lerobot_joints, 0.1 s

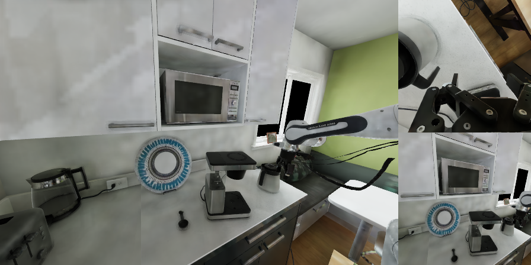R joints 9 -22 -34 -133 -3 115 -69, 411 -186 216, 4 14 -99, -72 69 7, 87. Camera 130 605 618, 83 -52 -21, -53 -85 2
{"j1.pos": 9.1, "j2.pos": -21.5, "j3.pos": -34.4, "j4.pos": -132.9, "j5.pos": -3.3, "j6.pos": 114.8, "j7.pos": -68.8, "grip.pos": 100}

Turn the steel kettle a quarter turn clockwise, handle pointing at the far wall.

{"j1.pos": 13.3, "j2.pos": -12.7, "j3.pos": -39.5, "j4.pos": -124.6, "j5.pos": 2.3, "j6.pos": 114.4, "j7.pos": -83.7, "grip.pos": 100}
